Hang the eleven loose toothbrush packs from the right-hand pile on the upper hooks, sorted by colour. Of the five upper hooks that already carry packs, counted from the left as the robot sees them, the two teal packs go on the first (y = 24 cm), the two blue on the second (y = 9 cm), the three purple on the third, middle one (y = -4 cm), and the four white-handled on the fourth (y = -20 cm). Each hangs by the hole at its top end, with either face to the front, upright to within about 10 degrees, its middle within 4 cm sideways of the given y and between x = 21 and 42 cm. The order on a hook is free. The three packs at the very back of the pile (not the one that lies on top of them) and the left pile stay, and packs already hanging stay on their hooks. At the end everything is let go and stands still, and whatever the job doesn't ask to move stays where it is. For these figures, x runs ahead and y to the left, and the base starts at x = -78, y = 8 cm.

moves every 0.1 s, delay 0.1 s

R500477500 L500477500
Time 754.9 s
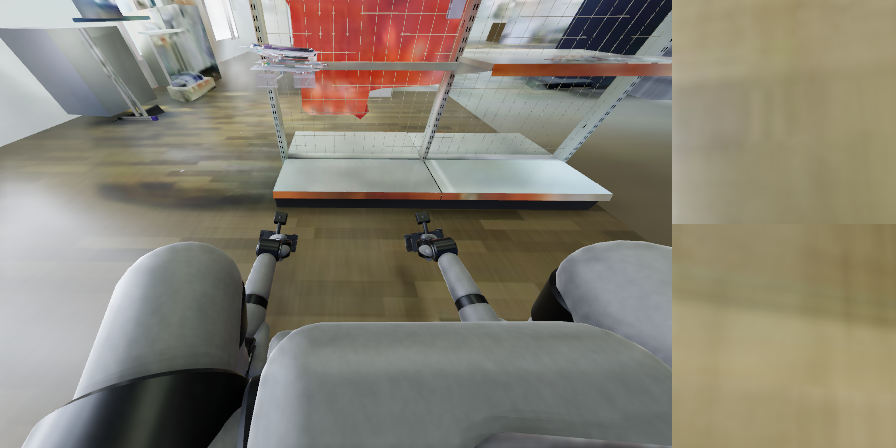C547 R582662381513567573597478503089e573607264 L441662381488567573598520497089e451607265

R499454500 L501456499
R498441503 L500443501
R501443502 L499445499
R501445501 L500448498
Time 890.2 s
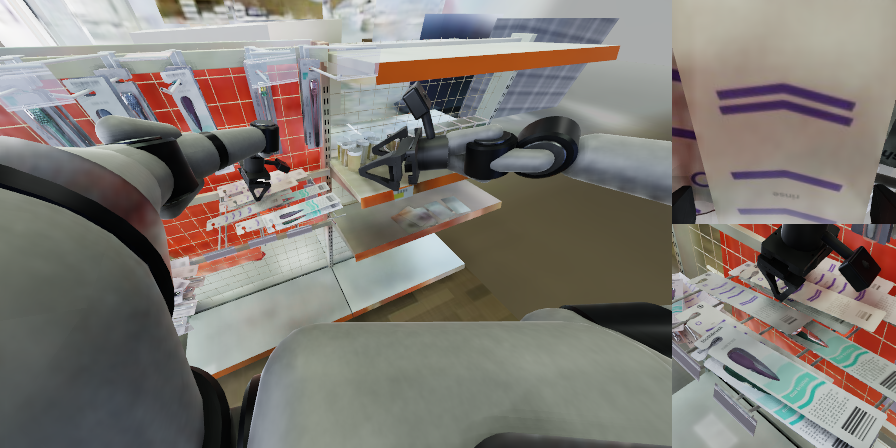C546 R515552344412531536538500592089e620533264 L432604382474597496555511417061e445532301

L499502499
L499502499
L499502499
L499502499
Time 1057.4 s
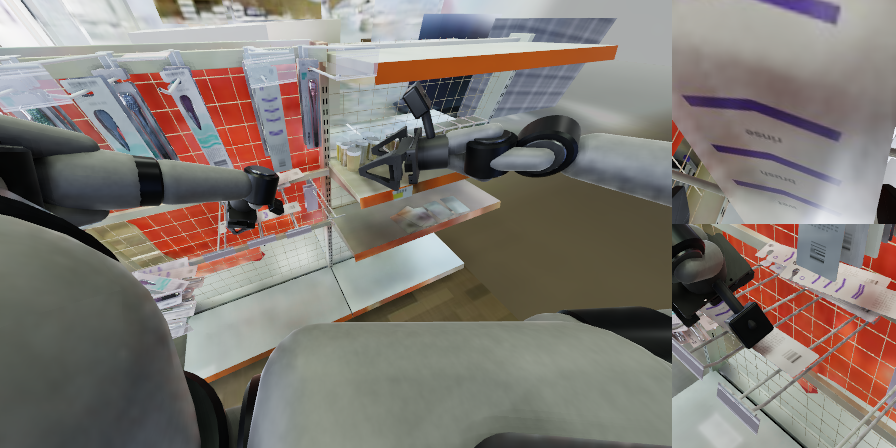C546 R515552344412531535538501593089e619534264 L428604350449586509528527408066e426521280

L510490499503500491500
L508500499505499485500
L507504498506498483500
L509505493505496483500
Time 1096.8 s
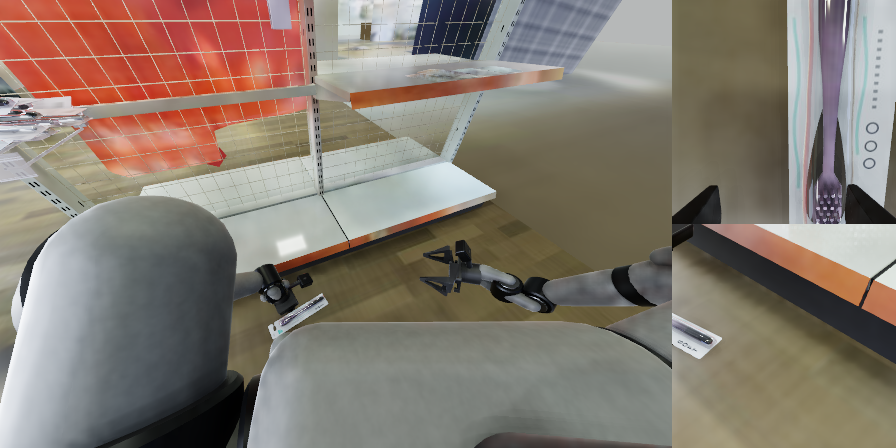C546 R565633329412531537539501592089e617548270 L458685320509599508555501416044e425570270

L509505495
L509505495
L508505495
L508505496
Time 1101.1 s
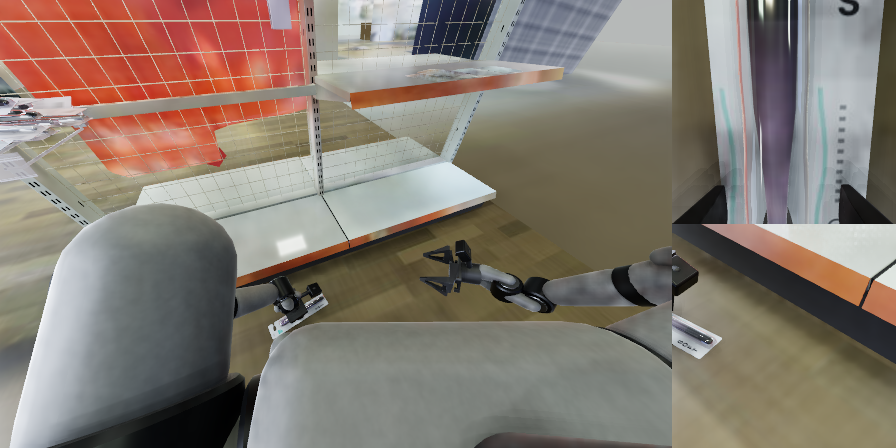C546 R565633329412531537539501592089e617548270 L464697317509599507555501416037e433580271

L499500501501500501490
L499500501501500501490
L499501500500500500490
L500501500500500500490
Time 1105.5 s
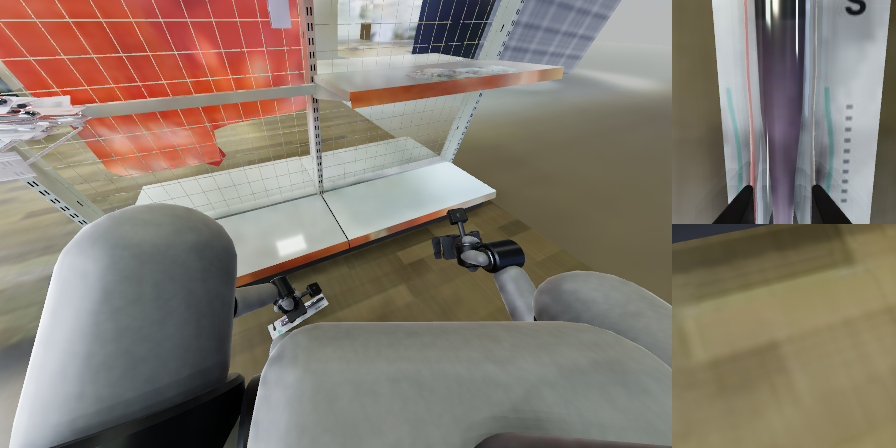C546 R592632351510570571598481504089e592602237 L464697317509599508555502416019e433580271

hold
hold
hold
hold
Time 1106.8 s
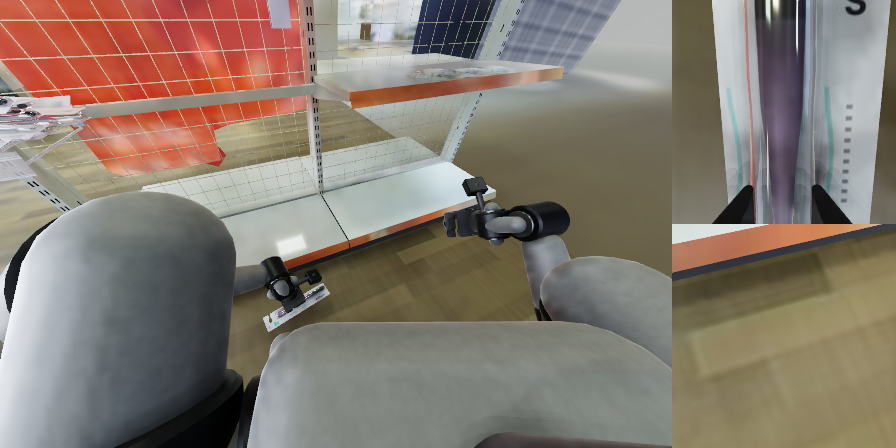C546 R592605351511570570598481504089e594599247 L466671317510599507555500416019e422563270

R500457501 L496440501
R500456502 L498437497502502502500
R500468501 L499457499502502501500
R499468499 L499458496502503501500
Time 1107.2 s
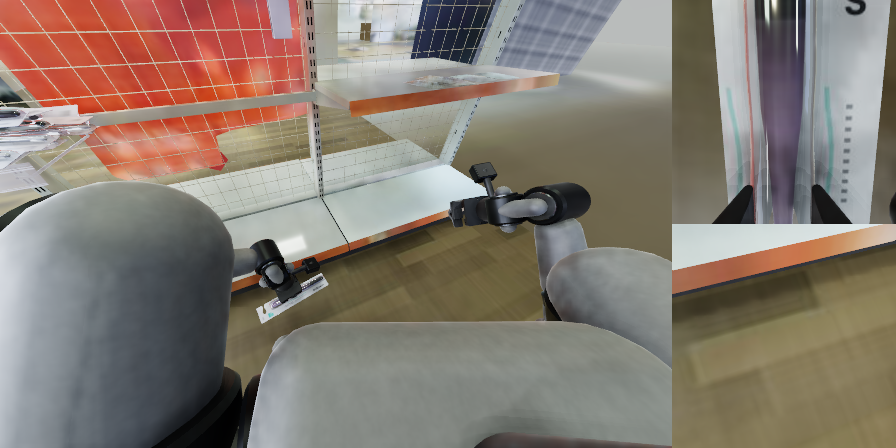C546 R592595355511570571598480504089e595595256 L465654321509599510554503416019e418551271

R500463500500499501500 L499448493502504501500
R499471499501501500500 L504458495501503500500
R501468501501501500500 L499455502503502501500e496463495
R500478499500501499500 L498470500e498473496
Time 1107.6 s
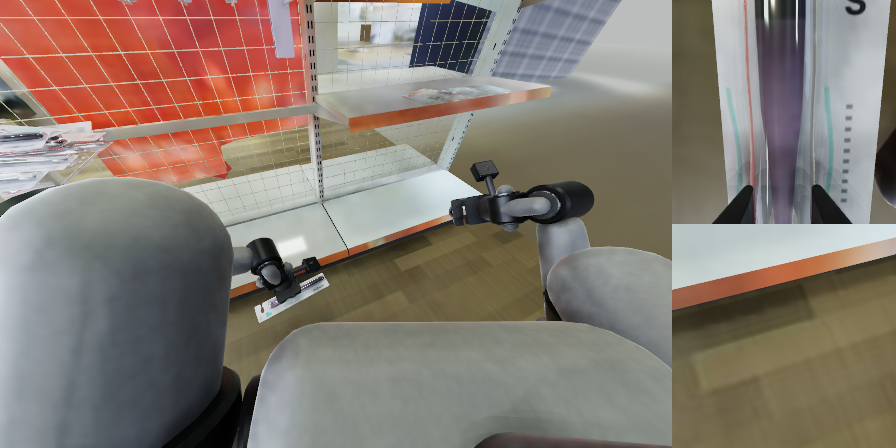C545 R594592359511570571598481504089e596593261 L466648325509599511550505413019e417545276

R499471499 L503458496502503501500
R500464500500499500500 L500448494502504501500
R499471499501500500500 L502457497502503501500
R499467500 L498456501503503502500
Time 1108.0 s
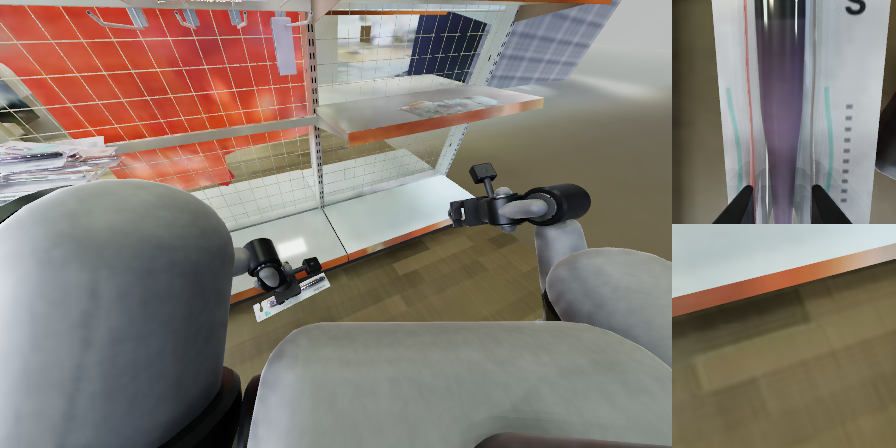C546 R592596357510570571598481504089e595596258 L466646320509599514547508412019e415546270

R501463500 L500447496502504501500
R500472499 L503458496502503500500
R499468501 L498456500503502502500
R499477498 L498471496
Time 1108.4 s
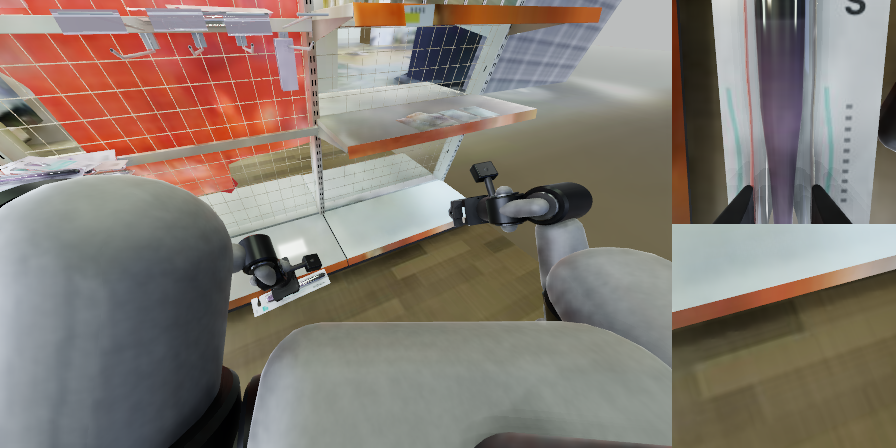C546 R592595355511569571598481504089e594596256 L465641319508598517543512410019e413541268

R499471498 L503458495502503500500
R500464500 L499445498502503501500
R499471499 L501458498
R500468501 L500456501
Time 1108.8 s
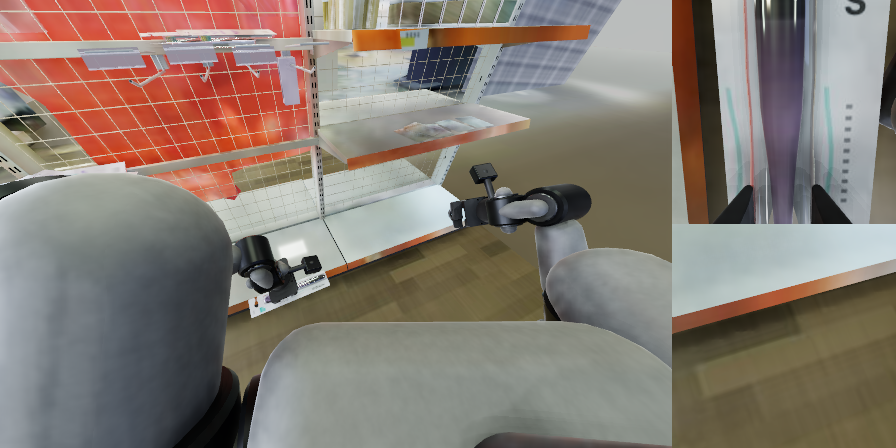C547 R588594354510570571598481504089e591594255 L462636316508598519540514410019e410537265

R499478498 L500471497
R499471499 L503458497
R500464500 L501445497
R500471499 L501457497e502455501
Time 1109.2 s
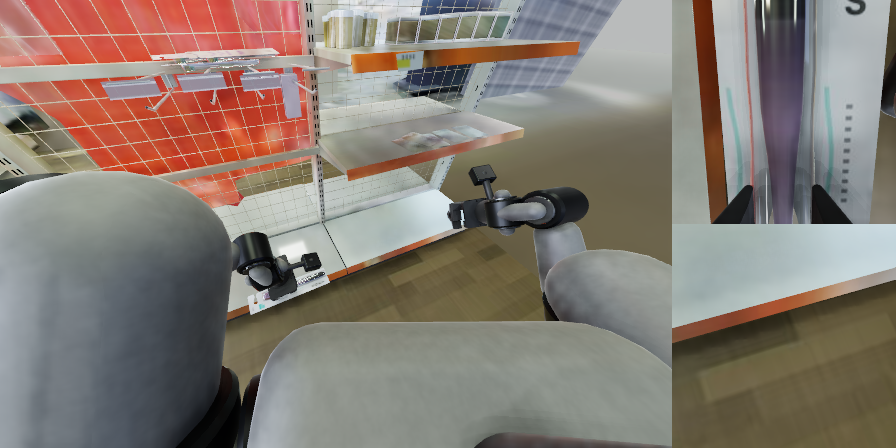C546 R591597356510570571598481504089e594596256 L465634319508598520540515409019e412537267

R499468500 L499456499e503452500
R501464500 L500447498
R499471499 L505455503
R500467501500500500500 L500455501
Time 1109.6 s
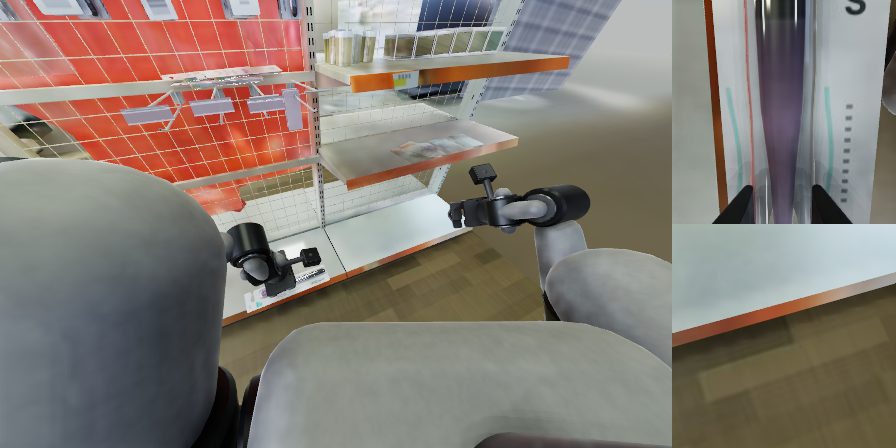C547 R589597357510570571598481505089e593597258 L464629319508598520540515409019e411532266

R500478498501501499500 L499471496
R500471498 L502458496
R501464499499500500500 L501446496
R499471499501501499500 L501458497e503454499
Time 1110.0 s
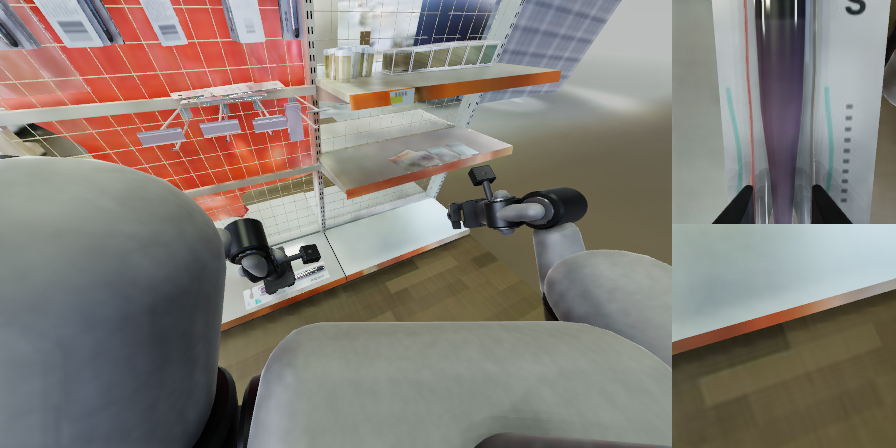C546 R594593352511570570598481503089e596592252 L468622316508598520538515409019e415525264

R499467502501500500500 L500457498e504452498
R499479498501501499500 L501470499
R499471498 L505454503
R500464499499500500500 L503445498
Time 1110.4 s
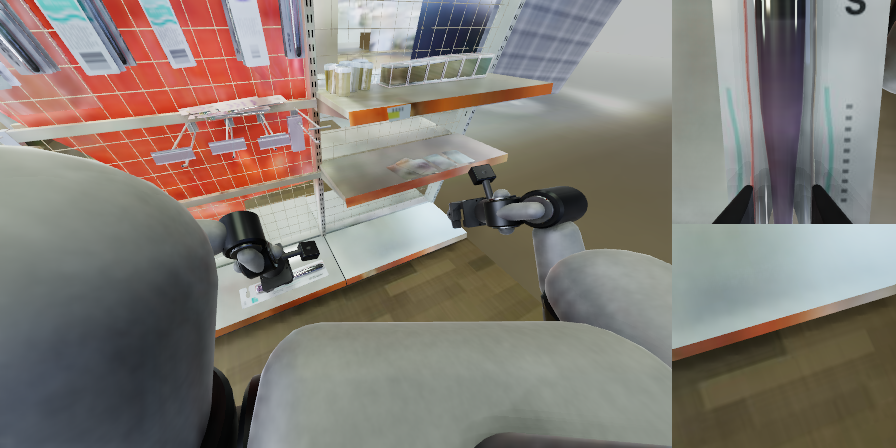C546 R592597355511569571598481503089e594596255 L465622317507598519539515409019e414523263

R500471498501501499500 L502457498
R500467502501500500500 L499456499
R499479498501501500500 L499471497
R500472498 L502458497e504455497
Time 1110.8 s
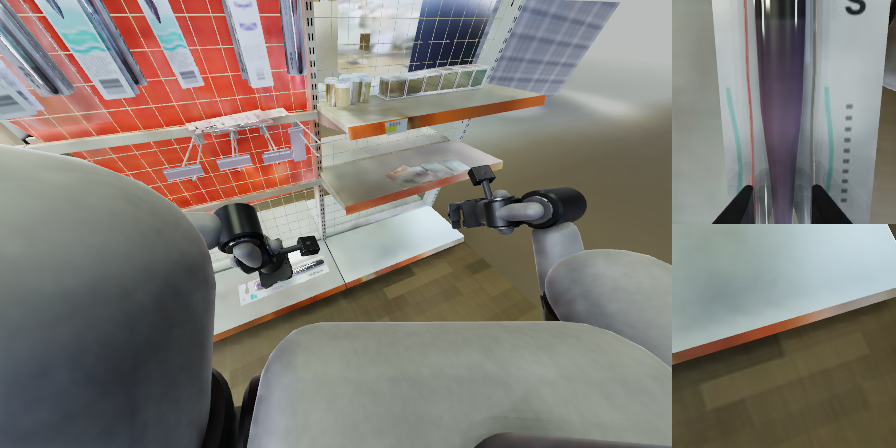C546 R589599356511569571598481504089e592598256 L463619317508598520539515409019e412522262

R501464499499500500500 L502445497e505447491
R499471498500500499500 L503455503
R499467502501500500500 L503454503
R500479498501501499500 L501471495
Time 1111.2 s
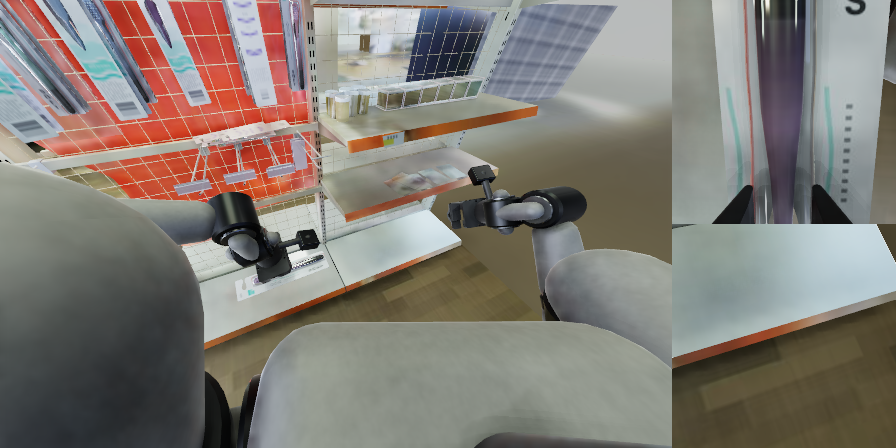C546 R592599361510570571598481504089e595598261 L466614322507598520540515410019e416518264

R500472498 L502459497
R500464499499499500500 L502447495
R499471499501500499500 L501459496e505456495
R500467502501500500500 L500456499e506454493
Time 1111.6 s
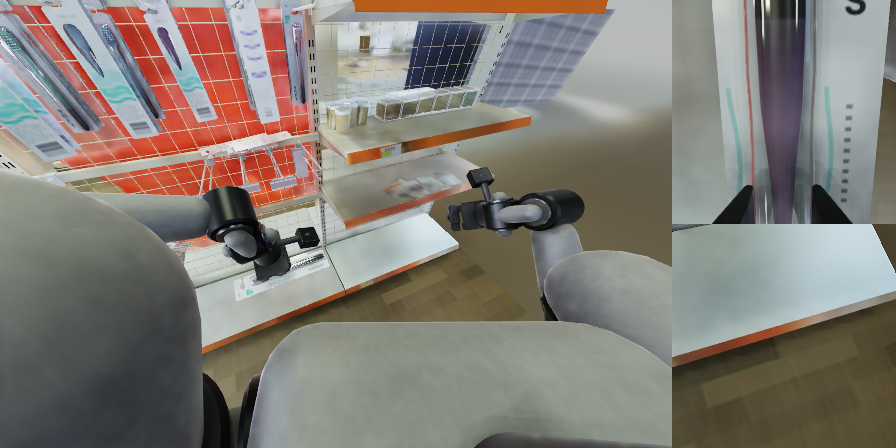C546 R592600357510570571598481504089e595598256 L466610317508598519539515409019e416515259

R500479498501501499500 L501469499
R500472498 L504454502
R500464499499500500500 L504446497
R499472498500501500500 L503459497
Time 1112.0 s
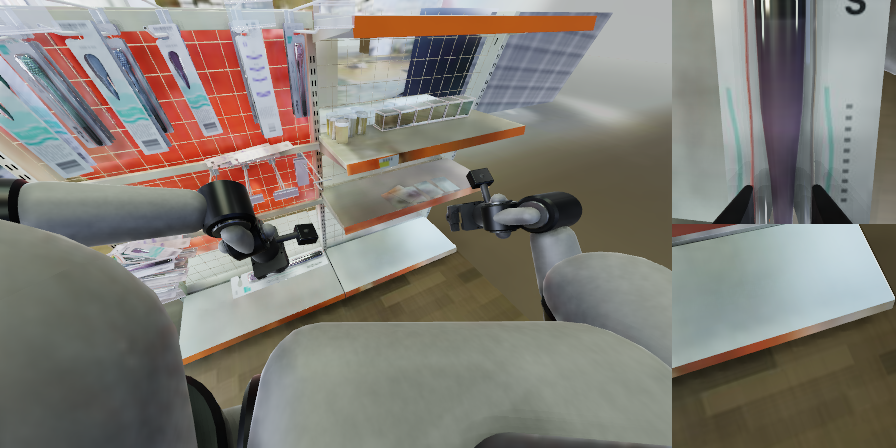C546 R590598350511570571598481504089e594595249 L464605311507598519539515409019e416509251

R499466501 L500456499
R501463500500500500500 L500448495e505453487
R500472498501500499500 L501459497e505457494
R500467501501500500500 L501455500
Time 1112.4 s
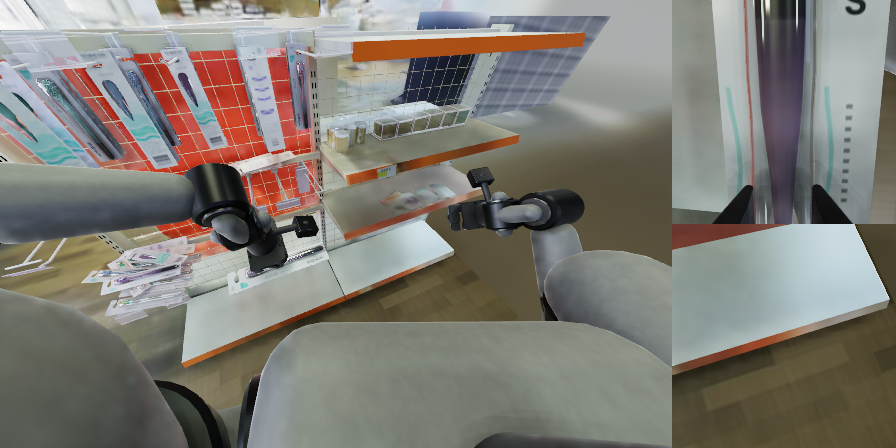C547 R591599358511570571598481503089e594597258 L465600319508598519539515409019e417508256

R499480497500501500500 L501471497
R498487498 L503482496
R499495499 L502494496
R500498498e502496500 L503496496
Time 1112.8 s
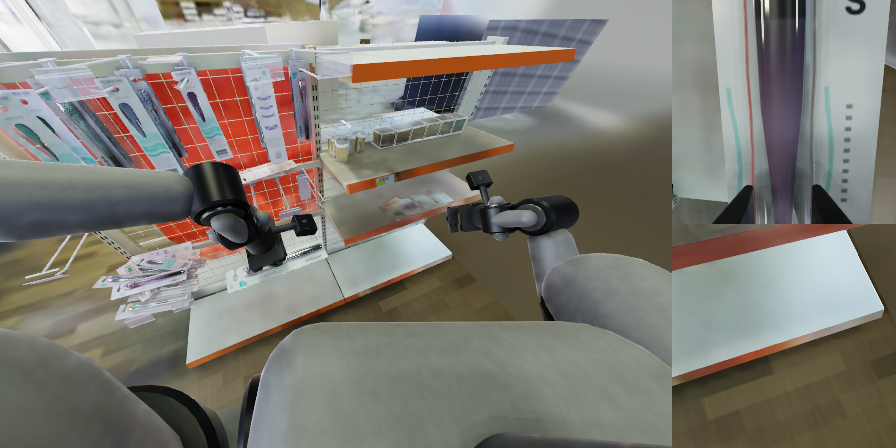C546 R591603353511569572598481503089e594599251 L465602314507598520539515409019e418508251

R501498500e502502503 L502497498e502499496
Re502503503 L502499498
Re502503503 L502500499
Re502503503 L501500498
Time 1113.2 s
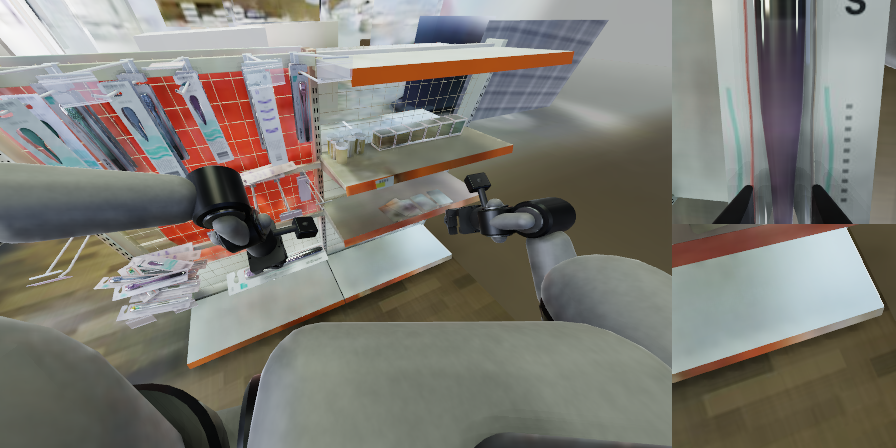C546 R591605353511569571598481503089e594600250 L465604314507598519539515409019e418509252

Re502503503 L501499499
Re501503503
R500500500e502498499
R500499501501499500500e504497497
R499499502502498501500e508495494
R497499503503496503500e510494492
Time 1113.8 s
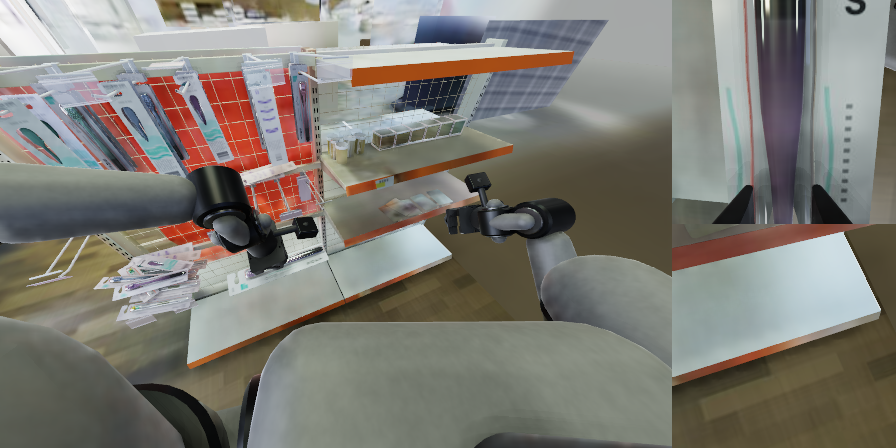C546 R591604353511568572598481503089e595599249 L465604314508598519539514409019e418509252

R498497504505495504500e512492489
R495497504505494505500e514490487
R492497503505492505500e516487487
R490494504506491505500e518485486
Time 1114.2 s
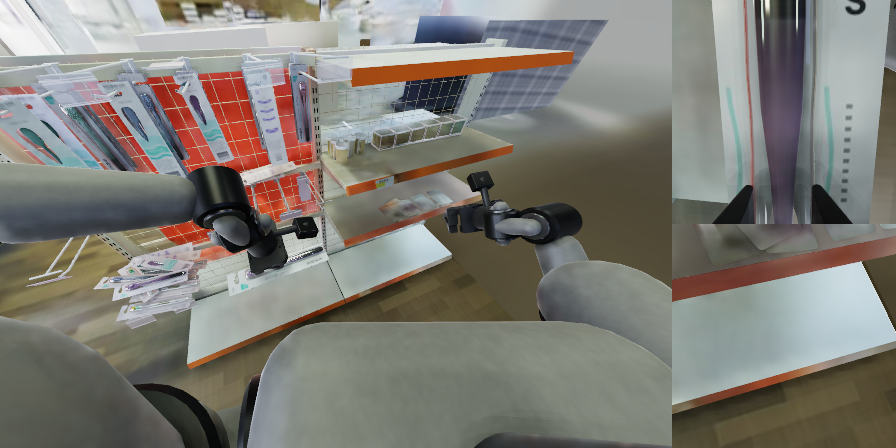C546 R590602355503563578599485508089e600596245 L465604313508598519539514409019e418509252

R488492504507490506500e519482486
R484490504507488507500e519480487
R481488504507487507500e520477488
R476485503508485508500e520475490
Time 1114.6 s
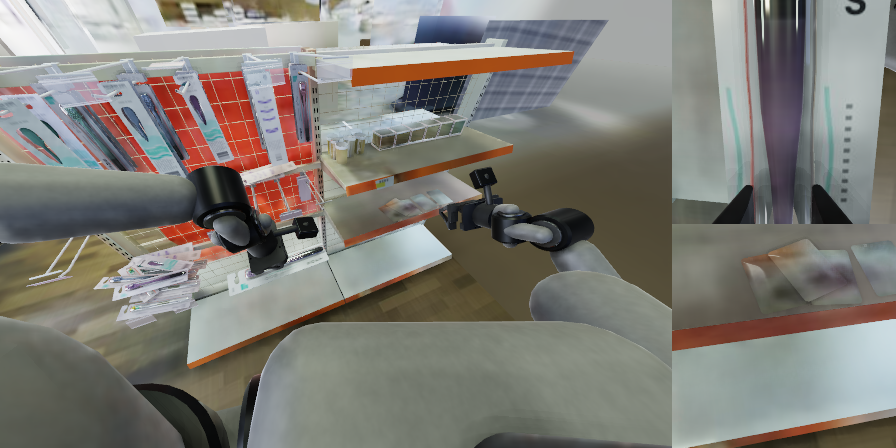C546 R584598357486553584597492521089e607589240 L465604313508598519539514409019e418509252

R472482501509484508500e519473491
R467480498508483508500e518472494
R462479496508481509500e517471497
R459475495509480509500e516470501
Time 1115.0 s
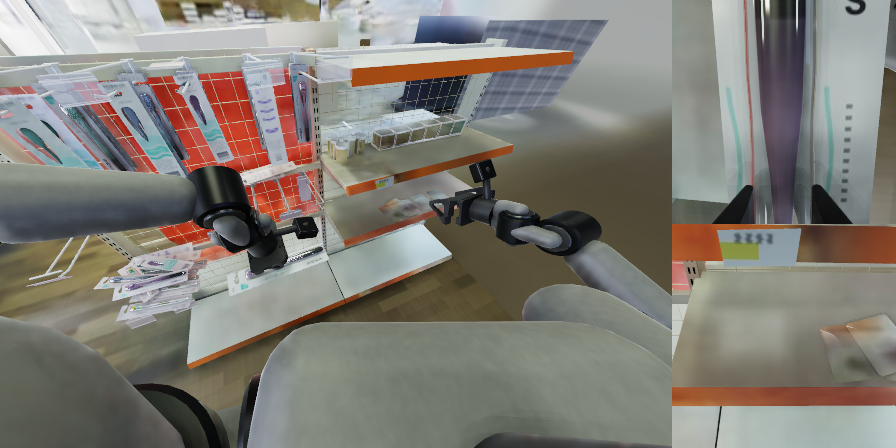C546 R572589358461538584591499542089e615578237 L465604313508598519539514409019e418509252

R457475491509480510500e514470504
R454473488508479510500e512470507
R453473485508479511500e510471510
R452471482508479511500e508473513
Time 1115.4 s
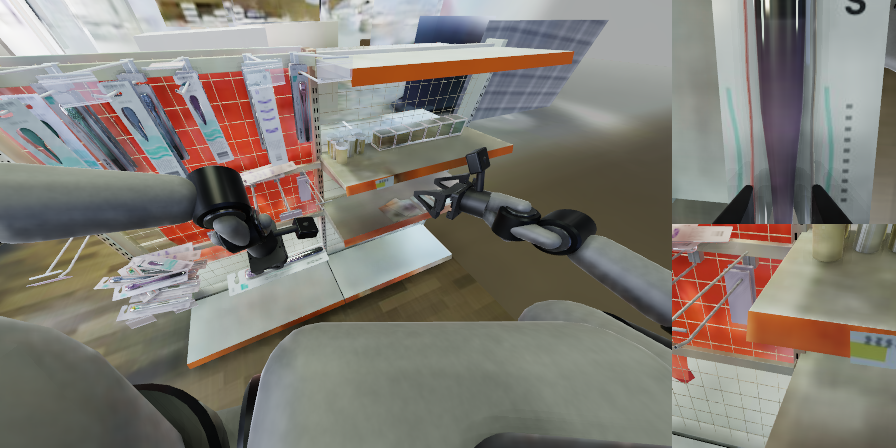C546 R554576354435518574575503566089e620567238 L465604313508598519539514409019e418509252

R453472479508480511500e506475515
R456472477508480512500e504477517
R458473476507480513500e502480519
R462476476506482512500e501483520
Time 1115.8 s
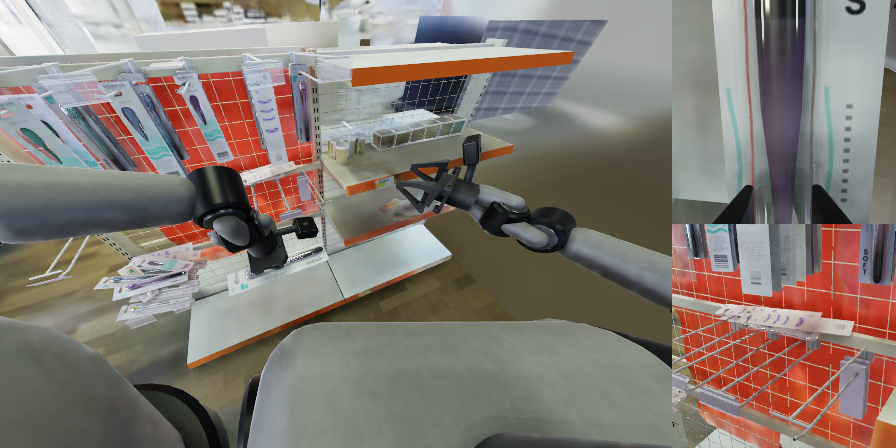C546 R536563346416496554553505584089e622557244 L465604313508598519539514409019e418509252

R466475475506483512500e500485520
R469474474507484512500e498487519
R472477475506485511500e497490519
R477481477505487511500e496492518
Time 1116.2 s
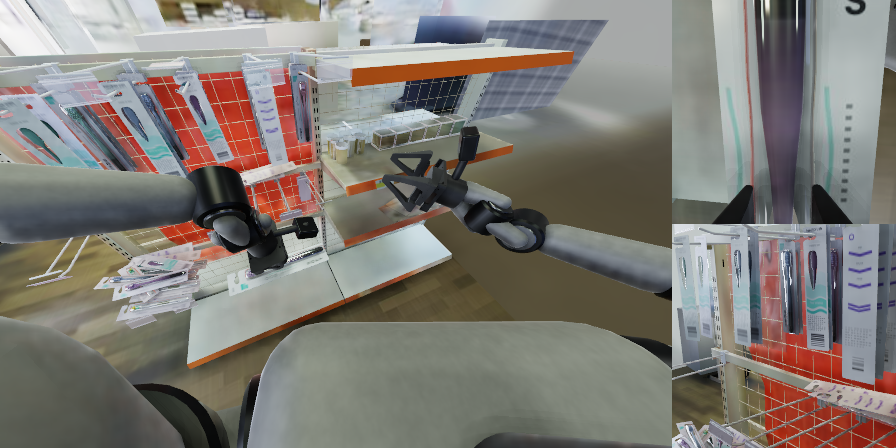C546 R523552336409476532533503594089e622552252 L465604313508598519539514409019e418509252

R484484482504489510500e496494515
R487486484503491508500e497495513
R491487488503493507500e497496510
R493490490502495505500e498497508
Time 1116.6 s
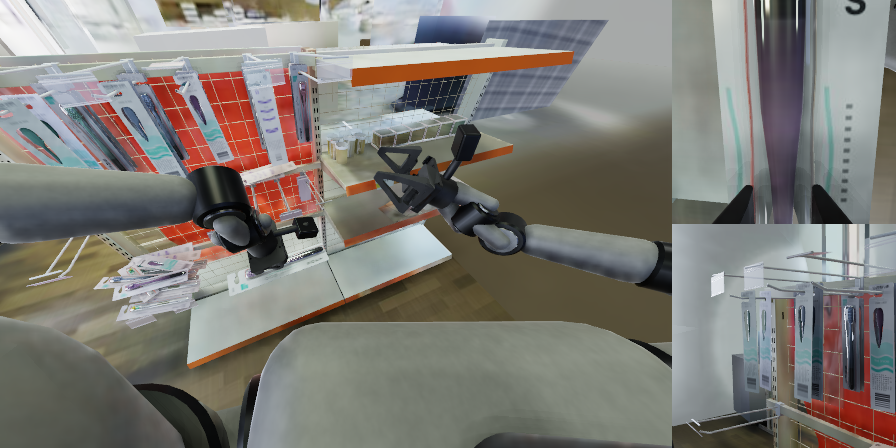C546 R517545329409462519520501598089e620550258 L465604313508598519539514409019e418509252

R495495493501497503500e499498505
R498497497e499499502
R498498498
R499498498
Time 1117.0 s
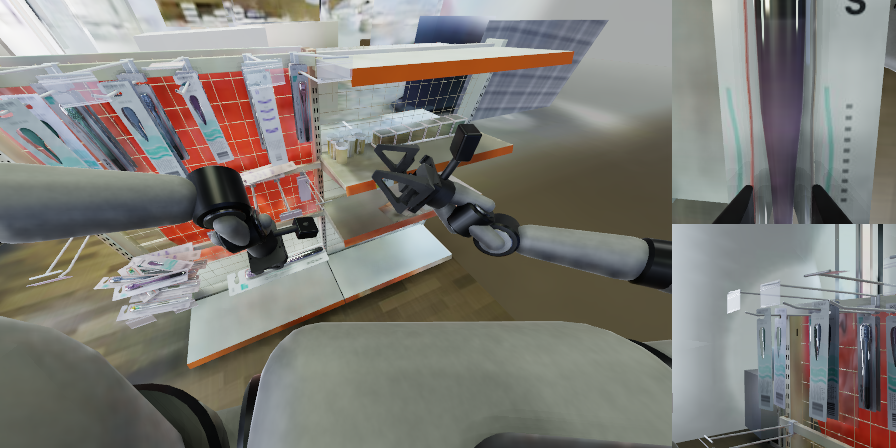C546 R515544327410459516517501599089e620549260 L465604313508598519539514409019e418509252

R500497498
R500497499
R499498498
R500498499
